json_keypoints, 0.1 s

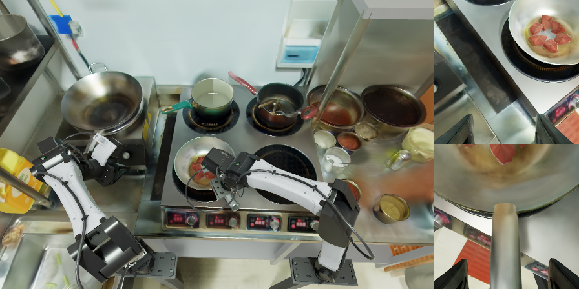R 235 34 295, 25 13 -96, 49 -87 1, 61. L 248 370 408, 57 -42 -71, -59 -81 1, 48. Camera -131 45 1083, 57 3 -82, 4 -100 -1
{"right": {"points": [204.5, 18.3, 409.5, 215.1, 69.8, 294.2, 254.9, -1.2, 294.9]}, "left": {"points": [179.4, 419.6, 493.3, 228.0, 342.0, 408.7, 267.7, 397.0, 408.2]}}

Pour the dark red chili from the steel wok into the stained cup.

{"right": {"points": [205.6, 20.0, 399.9, 216.5, 71.6, 284.7, 256.1, 0.8, 285.4]}, "left": {"points": [178.8, 419.4, 492.1, 227.6, 342.5, 407.1, 266.5, 396.8, 406.6]}}
